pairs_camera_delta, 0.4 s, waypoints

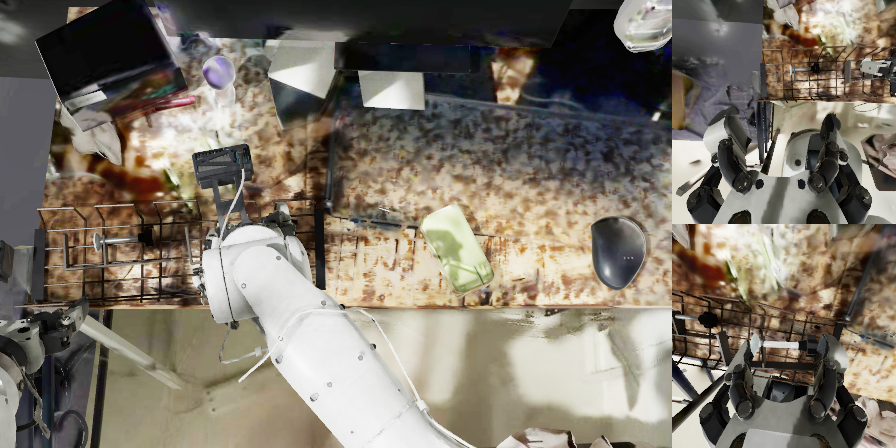R -115 5 1039, -15 -22 96, 97 -21 10, 86. L -341 93 893, -3 -38 92, 100 -4 2, 100. Camera 1055, 0 -31 -95

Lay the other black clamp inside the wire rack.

R: position x=+1 y=+4 z=+22 rotation rx=+0.7 ry=+0.6 rz=-0.4 grip=-41 | L: position x=+0 y=+0 z=+0
